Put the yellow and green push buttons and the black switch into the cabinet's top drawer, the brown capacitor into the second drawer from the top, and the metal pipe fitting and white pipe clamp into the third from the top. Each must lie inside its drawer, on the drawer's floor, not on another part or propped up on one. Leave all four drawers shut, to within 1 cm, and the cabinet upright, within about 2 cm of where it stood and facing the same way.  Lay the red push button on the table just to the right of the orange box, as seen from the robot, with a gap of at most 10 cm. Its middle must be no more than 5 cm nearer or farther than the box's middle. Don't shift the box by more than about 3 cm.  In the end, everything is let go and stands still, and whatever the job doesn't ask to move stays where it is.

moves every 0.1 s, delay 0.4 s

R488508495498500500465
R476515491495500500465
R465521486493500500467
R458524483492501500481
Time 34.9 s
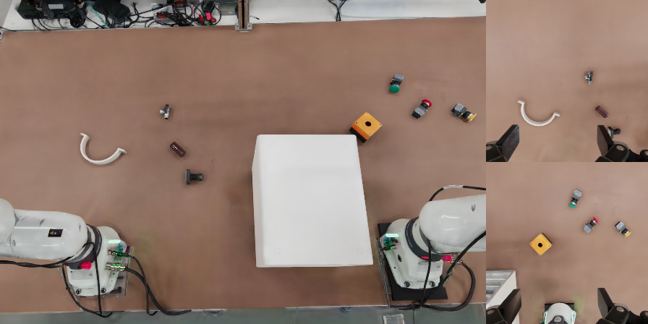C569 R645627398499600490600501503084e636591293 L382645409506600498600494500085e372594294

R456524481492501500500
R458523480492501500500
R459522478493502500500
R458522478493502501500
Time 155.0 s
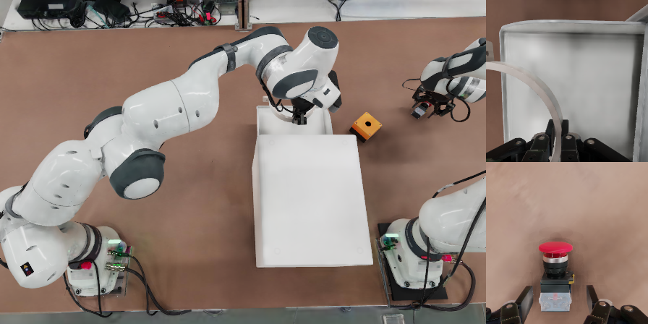C569 R673754403500600499574500433061e643606327 L539712370500600500504500400008e436642312

R499500500500500500464 L502533500
R499500500500500500464 L502526500
R499500500500500500464 L501521501
L501518501
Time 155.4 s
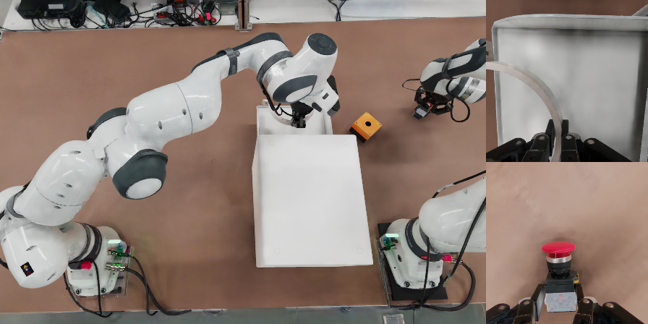C569 R673754403500600500574500433036e643606327 L539717370499600499504500400008e437643312

L500515501
L500513501
L500512500
L500512500
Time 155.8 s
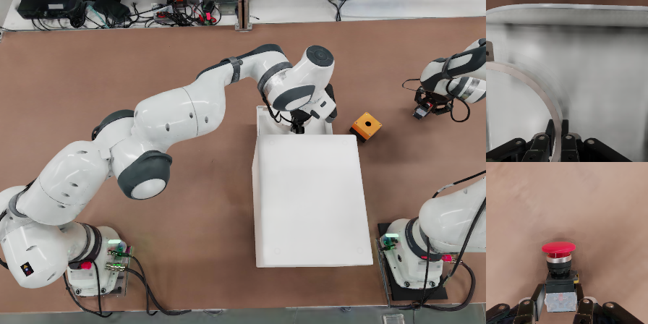C569 R673754403500600500574500433036e643606327 L540727370499600499504499400008e438647313

L500512500
L500511501
L500508501
L500505501
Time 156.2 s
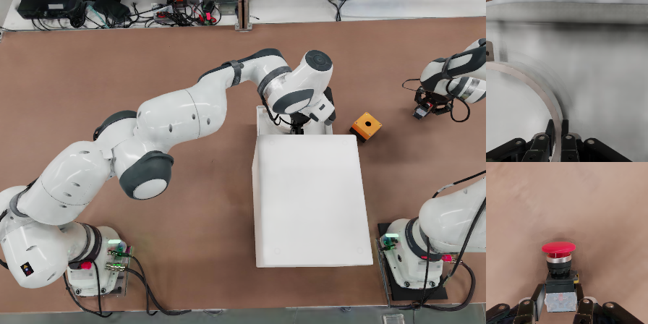C569 R673755403500600500574500433036e643606327 L540731370499600499504499400008e438648313

L500503501
L500502501
hold
hold
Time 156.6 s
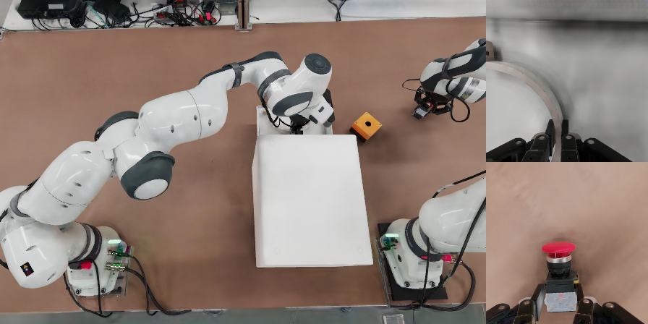C569 R673755403500600500574500433036e643606327 L540734370498600499504499400008e438649313

L498501499
L498500499
L498500499
L498500499
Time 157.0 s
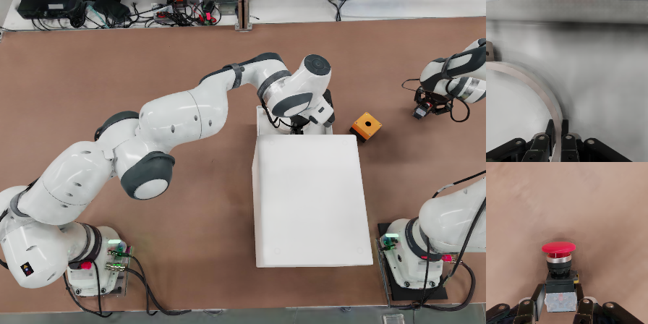C569 R673755403500600500574500433036e643606327 L541734370499600500505500400008e438648313

L498500499
L498500499
R500485500 L498500499499501500540
R500471500 L498500499499501500540
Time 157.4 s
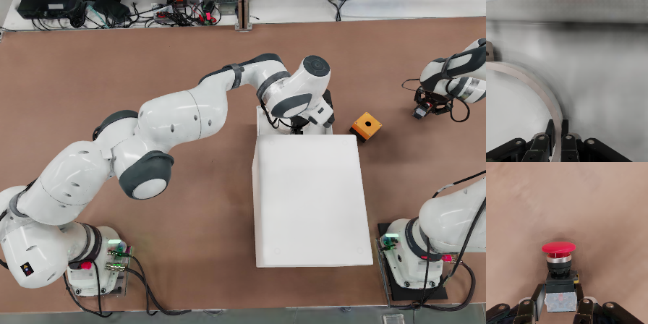C569 R673755403500600500574500433036e643606327 L541734370500600501504501400008e438647313

R498457498500499500490 L498478499499501500540
R497448495499498500490 L498456499499501500540
R493452490499494499490 L492443501499499500530
R490461485499491499490 L485438501498497501519
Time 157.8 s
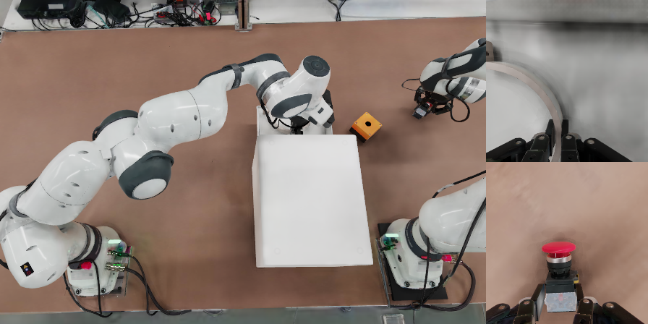C569 R673754403500600500574500433036e643606326 L541734370500600501504501400008e438647313

R489473483499490499490 L482445501498495501508
R489484482499488499490 L470464502498491501500
R489490483499486498490 L459480502497487501500
R490493485499486498490 L453491501497486501500
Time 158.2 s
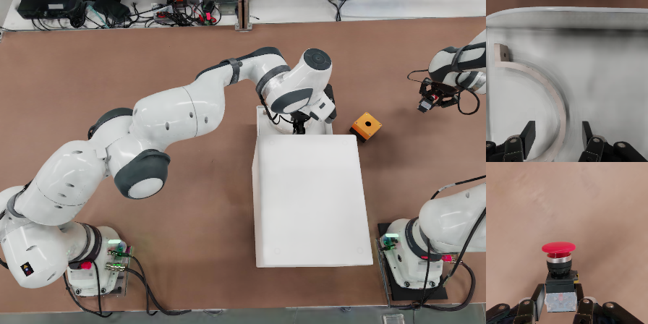C569 R671741403499600501576501435036e642600318 L541726371501600502505502400057e437643313

R489493486499486498490 L449496502497485500500
R488493488499486498490 L448496501497484499500
R489493489500486498490 L450496499497484498500
R488493489500486499490 L451496499497483497500
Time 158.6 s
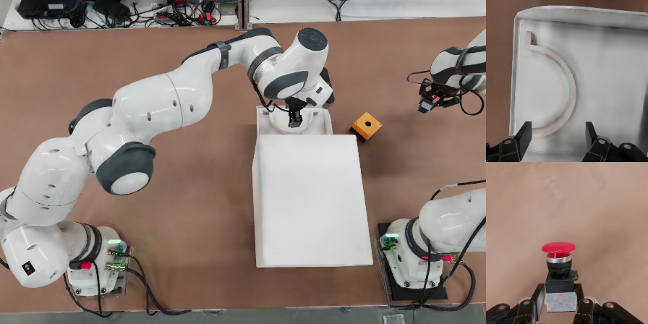C569 R666736398499600501582501443036e641596310 L534714374501600503513503401061e431633312

R488493488501485499490 L451496499497483497500
R489493489501486498490 L454496498497483497500
R489493489501486498490 L455497499497483497500
R489492490501485498490 L456498500498483497500
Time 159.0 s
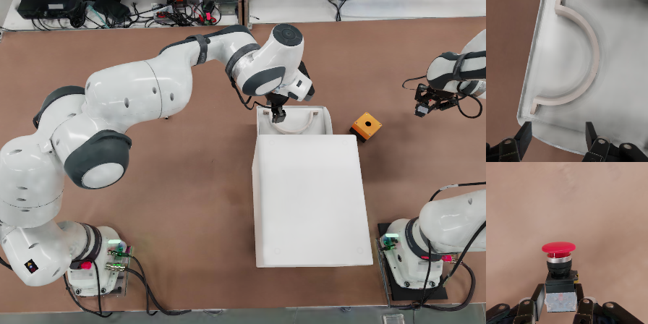C569 R662736394499600499589501454036e640595307 L519715378500600505528504404061e422622311

R489492490501486498490 L458498500498483497500
R489492491501486498490 L459500501498483496500
R489493490502486498490 L459501501498483496500
R489493491502486498490 L461501502498483496500
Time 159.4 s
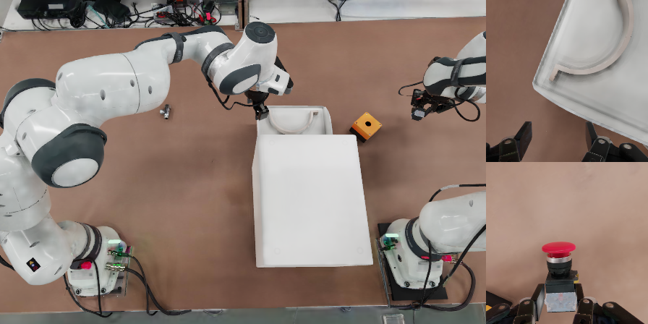C569 R657736390498600499594501466036e639594303 L504715381500600505543505410061e414613309

R489495490502485498490 L461503502498483496500
R489496490501485498490 L462504503498483496500
R489497491501486498490 L464504503498483496500
R490503492502486498490 L464505504499483496500
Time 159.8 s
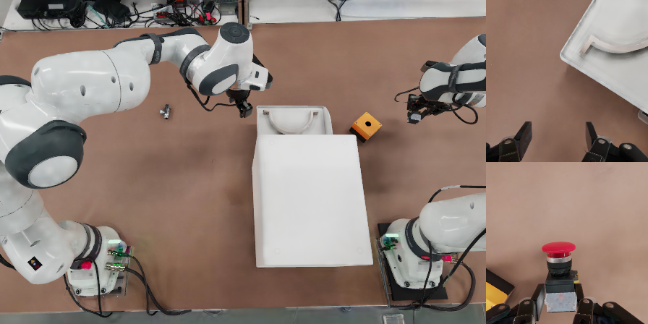C569 R653735386498600499597501477036e638593299 L491717383499600506556505417061e408608307

R490509493502487498490 L464505504499482495500
R491513494502487498490 L466504504499483495500
R495520497501490498490 L465504505499483496500
R498525501501493498490 L464504506499483496500
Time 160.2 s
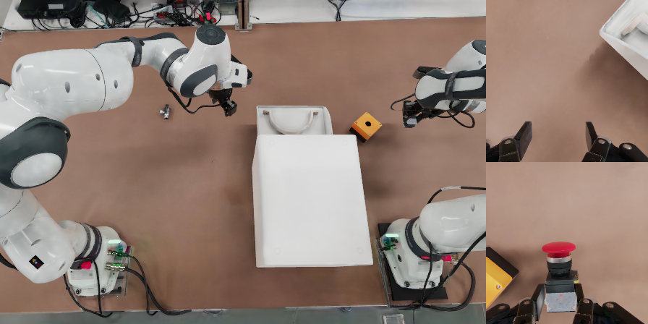C569 R649735382498600499599502490036e637592296 L477721386499600507568505427061e402604305

R501529504500496498490 L466504507499483496500
R503535507500497498490 L466504507499483495500
R503539509 L466505508500483495500
R503539510 L467504508500483496500
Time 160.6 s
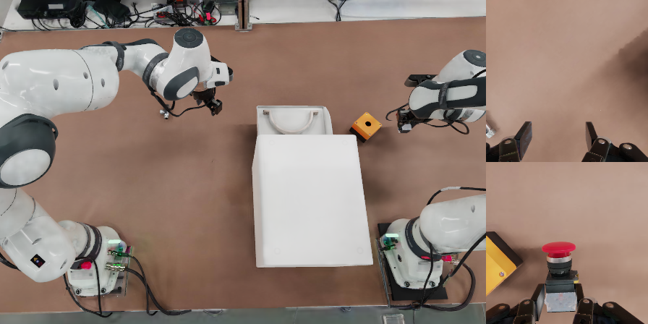C569 R645740378499600500600501501036e637592296 L462725389499600508581505441061e397601304

R502530509 L466504508500483496500
R501519510 L466504509500482496500
R501510512 L468503510500483496500
R500504514 L467504511500483496500
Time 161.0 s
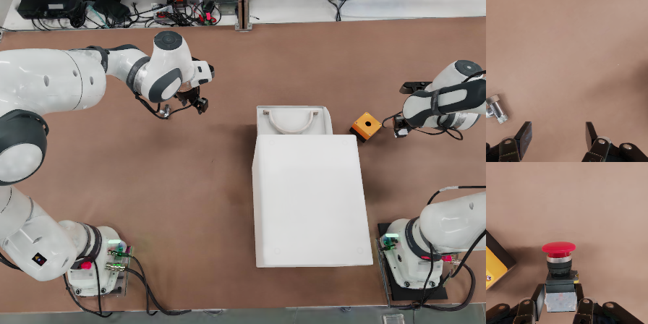C569 R645748377500600501600500503036e636593302 L449729391499600508589504455061e394600304

R500502513 L467504511500483496500
R500502512 L470503511500484496500
R500502511 L480500509500487496500
R500503511 L485498508500489496500
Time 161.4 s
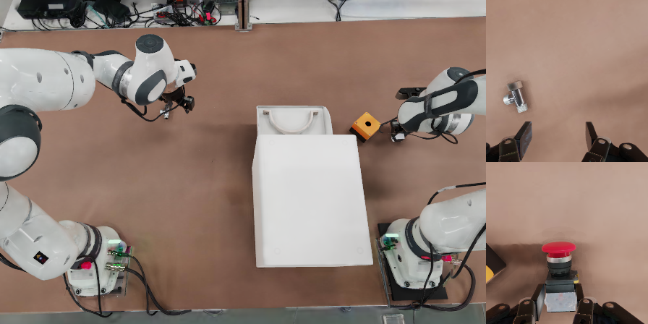C569 R645753376501600500600499504036e636596309 L437733393499600509595504468061e391599304

R500503511 L490497508500490496500
R500503511 L491497508500491496500
R500503511 L492497508501492497500
R500503511 L494497508501493497500
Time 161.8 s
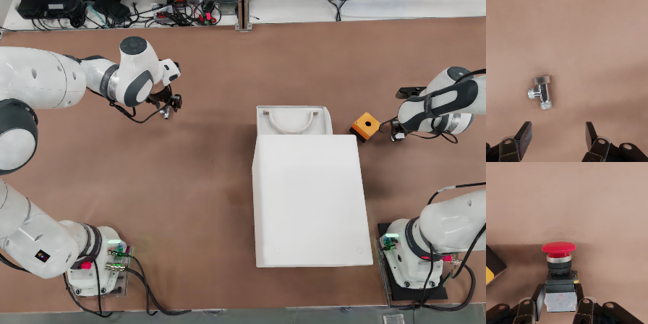C569 R645753377501600500600499504036e636596309 L424737396498600510599503483061e389599305

R500503510 L496496507500494497500
R501504507 L498496507500494497500
R502504503 L498496508500494497500
R503503501 L498496508500494497500
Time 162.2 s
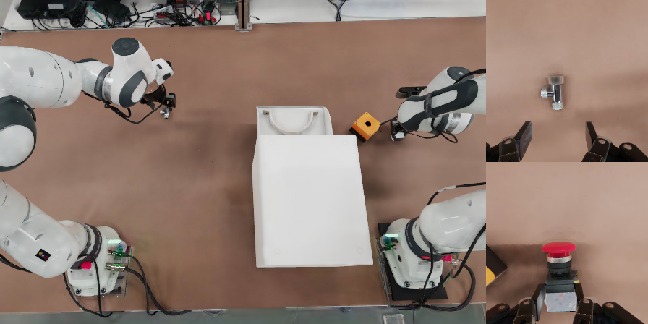C569 R645753378501600500600499504036e636596309 L419738397498599510600503491061e388599305

R503502500 L499496508500495497500
R503501500 L502495507500496497500
R503500500 L505495507500497497500
R503500500 L507495506500498497500
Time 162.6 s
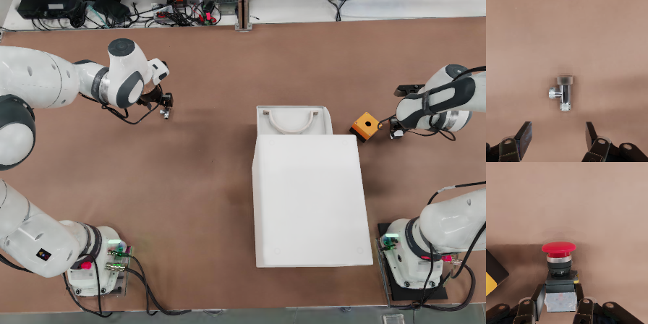C569 R644754380501600501600499505036e636596311 L416739397498599510600502495061e387599306

R502500500 L507494506500498497500
L507494506500498498500
L507494506500498498500
L507494506500498498500
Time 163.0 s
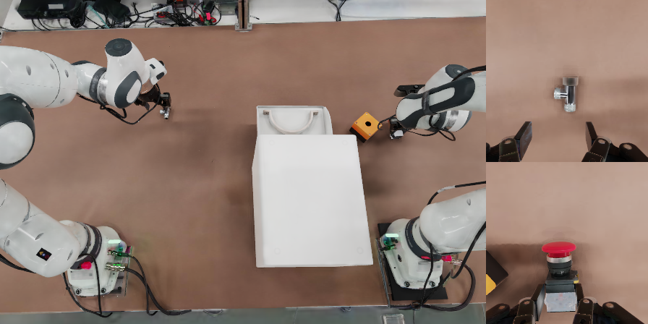C569 R645754380501600500600499505036e636596311 L414739398498599510600502497061e387599306

L507494506500498498500
L507494506500498498500
L507494506
L507495506
L505496504
L504498502
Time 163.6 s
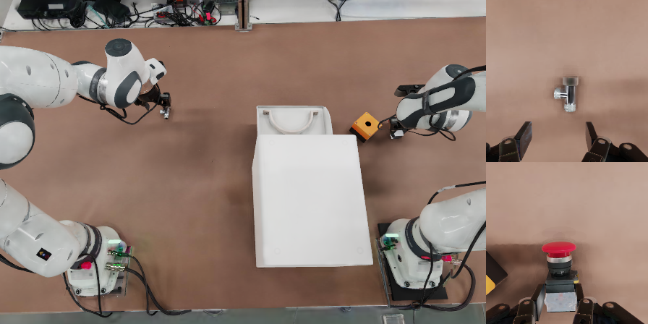C569 R645754380500600501600500504036e636596311 L414739398498599510600502498061e387599306

L503500500
L503500499
L503500499
L502500499
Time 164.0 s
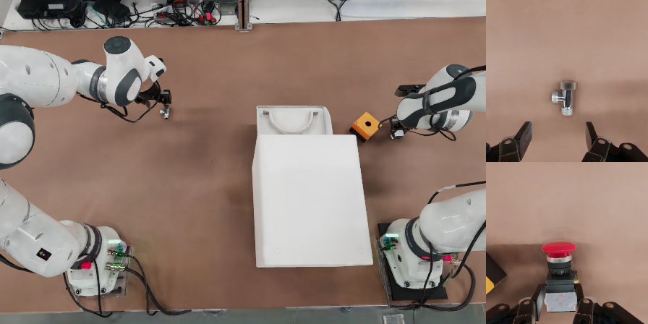C569 R645754380500600501600500504036e636596311 L415738399500599511600500499061e387599306

L502500499
L502500499
L502500499
L502500499
L502501498
L502501498
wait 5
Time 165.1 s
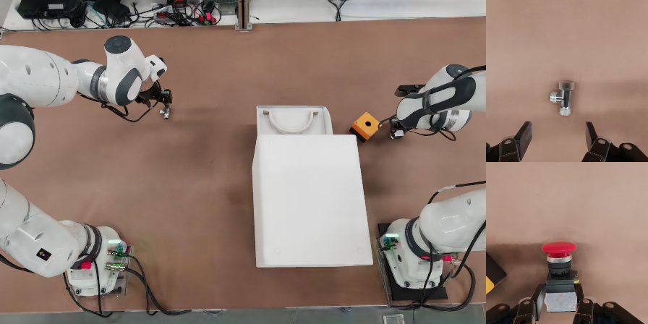C569 R645754380500600500600500504036e636597311 L416738399500599511600500499061e387599306

hold
hold
R500500500500500500522 L500515505
R500500500500500500522 L500530509
R500500500500500500522 L499542513
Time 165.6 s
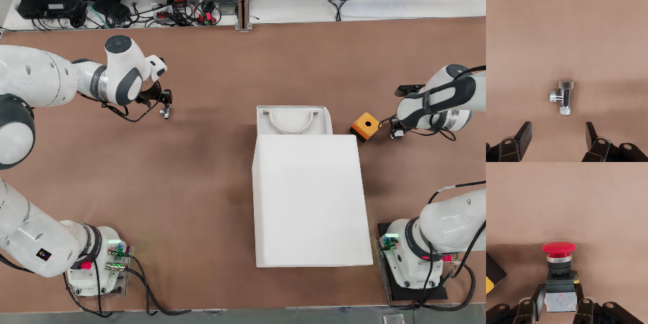C569 R645754380500600500600500504036e636597311 L416738399500599511600500499061e387599306

R500485500500500500517 L499552518
R500470500500500500505 L498557521
R500457499 L498556522
R501445498 L498540519
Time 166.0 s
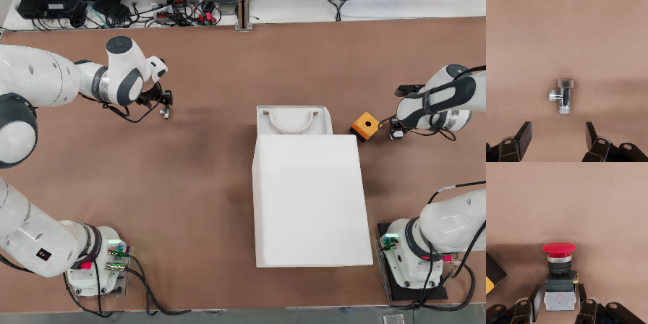C569 R645754380500600500600500504041e636597311 L416739399500600510600500500061e387600307

R501440496 L499524515
R503442494 L499510512
R504455493 L499502509502502498500
R505463492 L498500505
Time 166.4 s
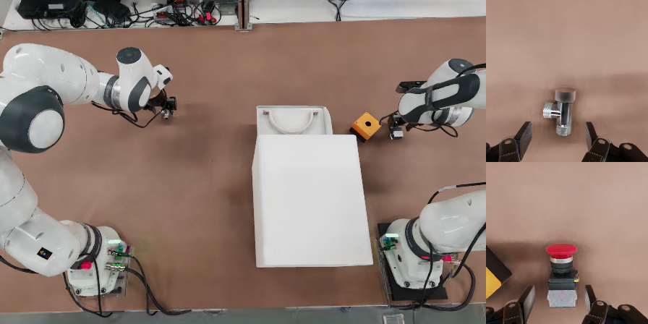C569 R645749381500600499600501505058e636595307 L416755402499600509600501500061e393607317

R505471492 L497501503
R505475493 L497502501
R505477494 L498502501
R506479495 L499502501
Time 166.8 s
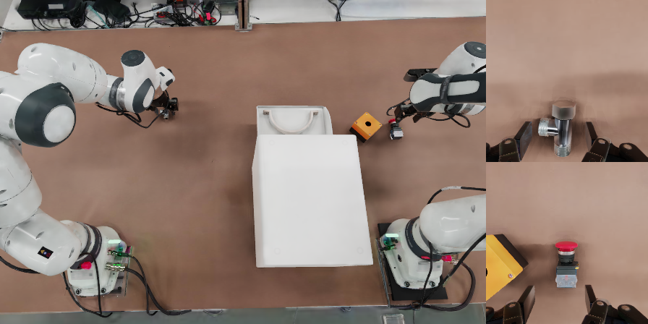C569 R644734381498600500600502506058e636591294 L416759404500600509600500499061e394611321

R506481495501502498500 L498502501
R506482495501502498500 L498502501
R506483495501502498500 L498502501
R506483495501502498500 L498502501
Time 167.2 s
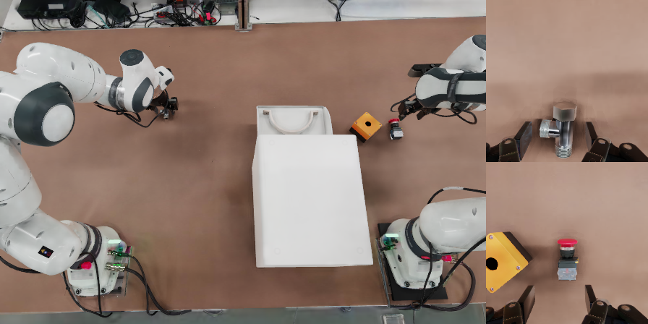C569 R644729381498600499600502506058e636591288 L416759405500600509600500499061e394611321

R506484496501502498500 L498502501
R506487496501502498500 L498502500
R506489496501502497500 L498502499
R506492495501502497500 L498502498
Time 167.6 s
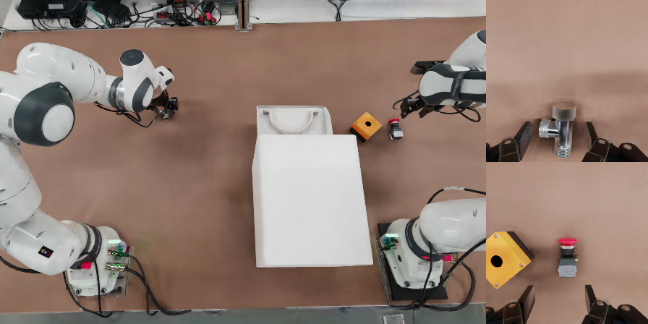C569 R644725381498600499600502506058e637590285 L416759405500600509600500499061e394611321

R506493495500502497500 L498502498
R505493495500502498500 L499502498
R505493496501502498500 L499502498
R505493497501502498500 L499502497
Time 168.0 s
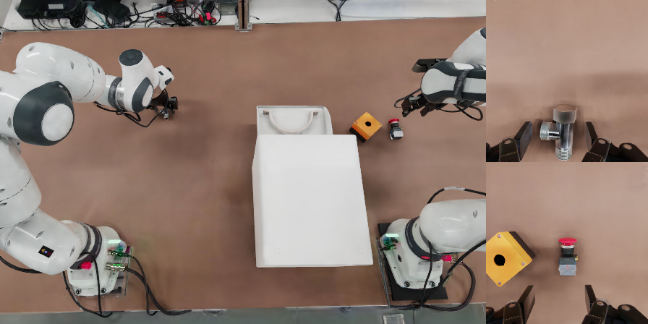C569 R644723381498600500600502506058e637590283 L416758406501600510600499498061e393611321

R505493497501502498500 L499502498
R505493497501502498500 L499502498
R505493496501502498500 L499502498
R505494496501502498500 L499501498
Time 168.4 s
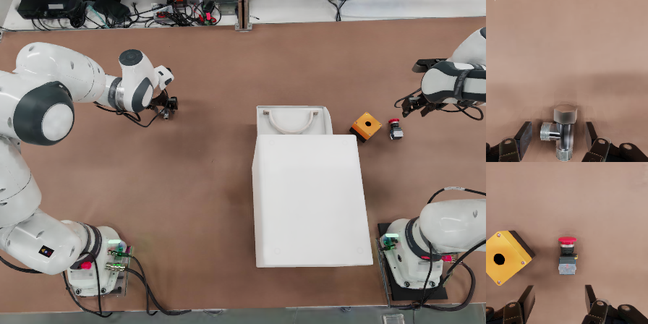C569 R644723380498600499600502506058e637590283 L416759406501600510600499498061e393611322

R505494496 L499501498
R504495496 L499501498
R504496496 L499501498
R504496496 L499501498
R504496496 L499501498
R504496496
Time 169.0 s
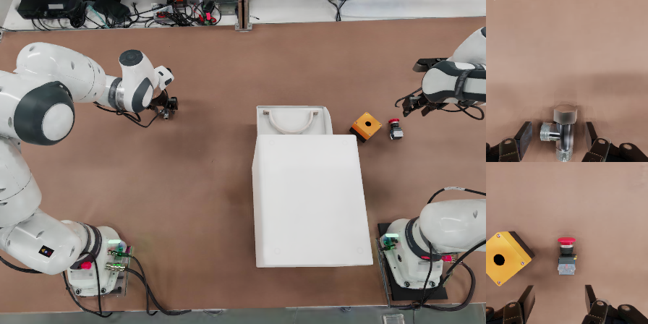C569 R644722381498600500600502506058e637590283 L416759405501599510600499498061e393611322

R504496496
R503496496
R501497496
R499499496
R499501497
R498502497
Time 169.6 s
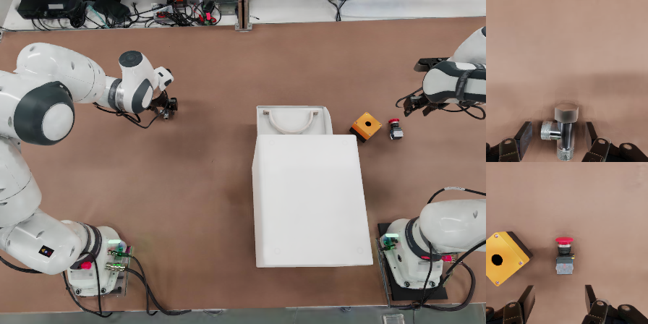C569 R645722381499600500600501505058e637590282 L415759405501599510600500498061e393611322

R499502498
R499502498
R499502498 L500499500500500500460
R499502498 L500499500500500500460
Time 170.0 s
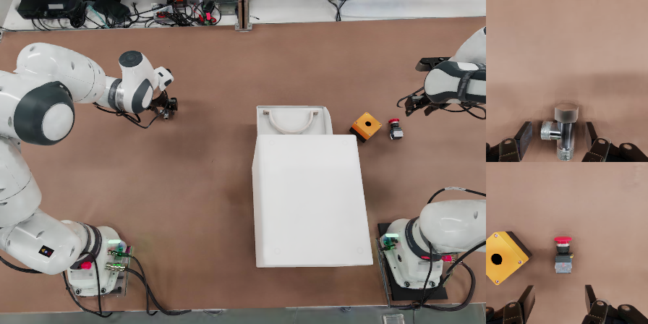C569 R645721380500600500600500504058e637590281 L416759405501599510600500498061e393611322

R499502498 L500499500500500500460
R499501499 L500499500500500500460
L500499500500500500464
L500499500500500500464
L500499500500500500464
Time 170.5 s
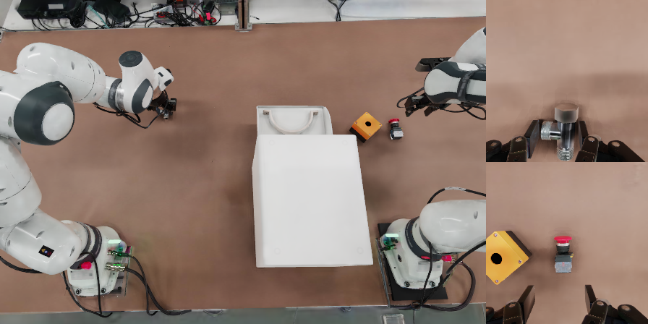C569 R645721380500600500600500505058e637590281 L416759405501599510600500498041e393611322

hold
hold
hold
hold
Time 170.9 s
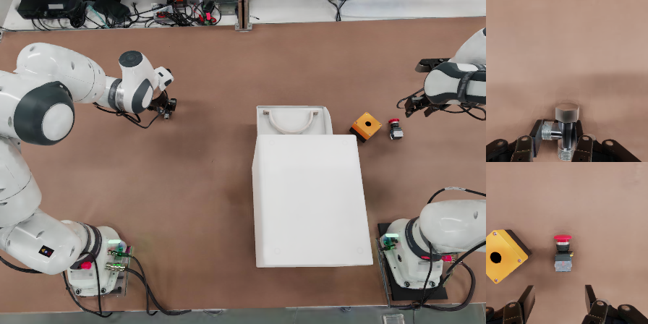C569 R645721379500600500600500504058e637590281 L416759405501599510600499498036e393611322

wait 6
R490502504497500500492 L500484499
R480504509495500500492 L500469498
R473505512493500500492 L500459497
R468507517490500500500 L505452492
R466510521489500500500 L510451489
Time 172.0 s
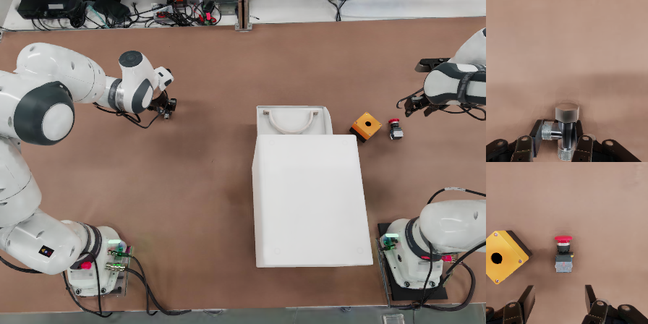C569 R645721380500600500600500505058e637590281 L416759405501599510600499498036e393611321

R468512522488500500500 L513456487
R467514523488500500500 L522466485
R466515523488501501500 L529475485499498503490
R466515522488501502500 L532482486499497503490
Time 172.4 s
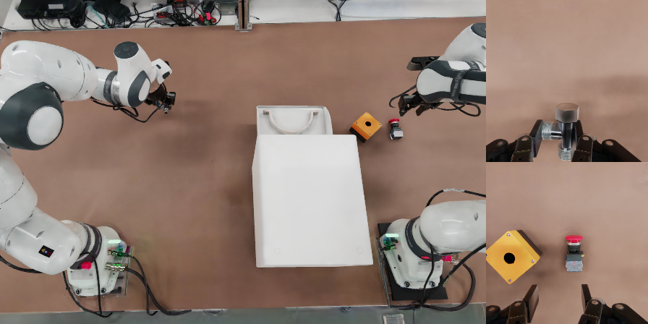C569 R638720381501600497600500505050e636590283 L418749406503599511600497498036e391607317

R464515522488501502500 L535486488500497503490
R462514522488501503500 L538486491500498503490
R461514521488501503500 L537486494500498503490
R460514521488501503500 L539485495500498503490
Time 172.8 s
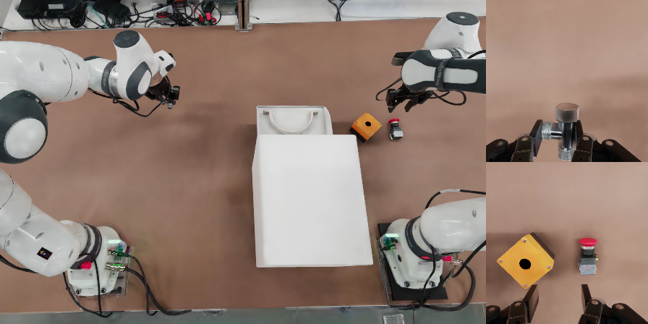C569 R630722385503599489600498505050e634591292 L426738403505599511600495497036e390602310

R458515521487501503500 L539485495500497504490
R459515520488502503500 L538486496500497504490
R458515521487502504500 L539486496500497504490
R457516521487502504500 L540487497500497503490
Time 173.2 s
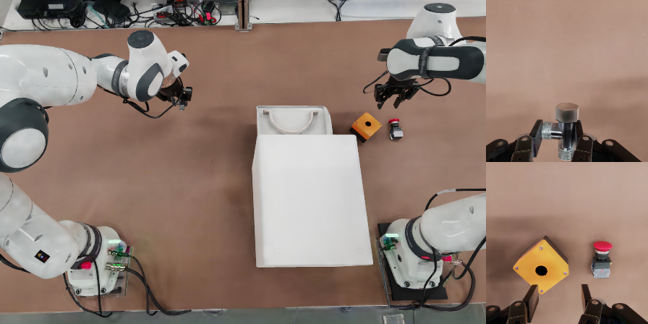C569 R622723389504598481600497505050e632593302 L439734400506599510600494497036e392601307

R458515520487501504500 L538489499500497503490
R457516520488501504500 L539490499500498504490
R456516520487501504500 L541491500500497504490
R457516518488502504500 L541493501501497504490
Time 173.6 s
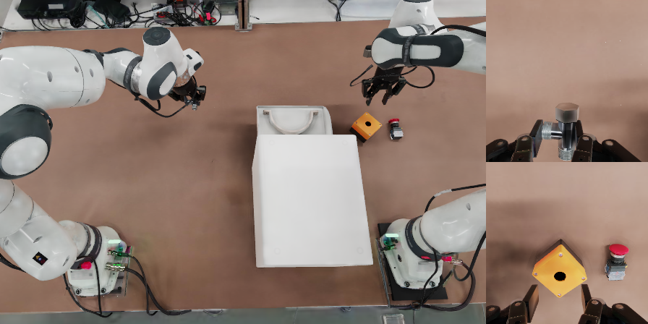C569 R613724393505596473600496505050e629597311 L452729397507599510600493498036e395601306

R456516519487502505500 L543494502501497504490
R455517519487502505500 L543495502501497504490
R456516518487502505500 L541495502501497504490
R455517518487502505500 L542495503501497504490
